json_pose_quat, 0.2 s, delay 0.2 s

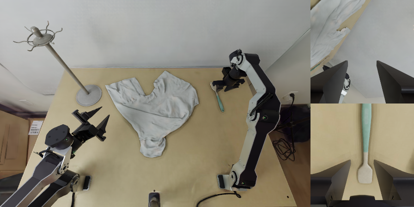R 463 -392 48, 1 0 -100, -9 100 0, 47. L 273 223 162, 85 -47 -24, 49 52 70, 47. Camera 41 3 702, 46 -1 -89, 0 -100 1
{"right": {"position": [0.463, -0.392, 0.048], "rotation": [0.007, -0.046, 0.999, -0.001], "gripper": 0.047}, "left": {"position": [0.273, 0.223, 0.162], "rotation": [0.608, 0.480, 0.626, 0.094], "gripper": 0.047}}

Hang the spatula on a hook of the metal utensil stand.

{"right": {"position": [0.465, -0.391, 0.035], "rotation": [0.001, -0.050, 0.999, -0.003], "gripper": 0.046}, "left": {"position": [0.274, 0.217, 0.164], "rotation": [0.606, 0.492, 0.617, 0.099], "gripper": 0.046}}
